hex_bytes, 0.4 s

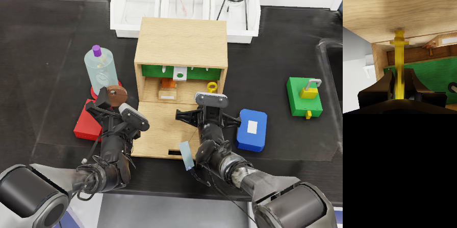R 95 743 541, 1 37 93, -99 -15 7, 11. L -146 693 524, -7 7 100, -62 -78 1, 63. Camera 816, 0 82 57, 100 0 0

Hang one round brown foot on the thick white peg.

7FF7F78BD815790735FFF8007FA8027F67F6806C24
